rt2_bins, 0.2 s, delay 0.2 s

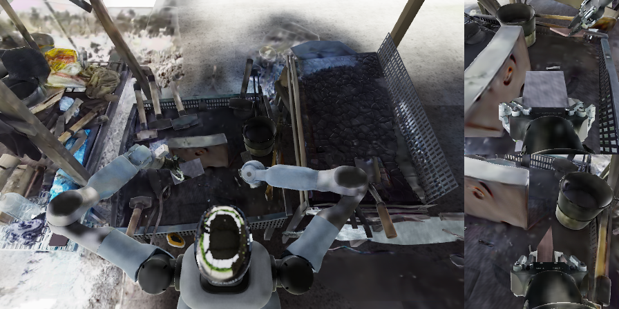R 528 -86 680, 53 4 -85, 28 -95 12, 40. L 526 205 681, 22 -58 -78, -94 -35 -1, 100. Camera -143 -20 1816, 56 0 -83, 1 -100 0

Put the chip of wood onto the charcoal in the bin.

0 134 111 145 130 126 122 255 149 131 139 130 130 134 110
